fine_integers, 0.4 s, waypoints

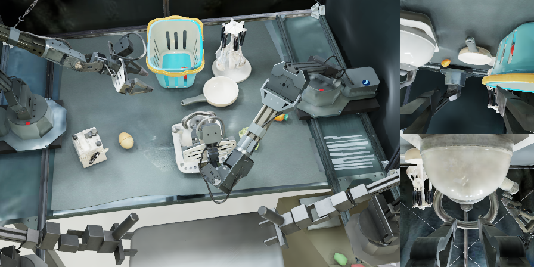R -164 -51 138, 99 10 -13, -10 100 -1, 28. L 17 91 158, 4 -85 -53, 99 12 -11, 63. Camera -985 67 1247, 58 -8 -81, -14 -99 0
-16401,-5101,13770,-889,17007,698,2792,1673,9138,15817,14611,17541,-9349,6316

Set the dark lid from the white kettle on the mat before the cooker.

-13319,-5018,12785,-745,17005,893,2810,1698,9120,15845,14598,17525,-9349,6316
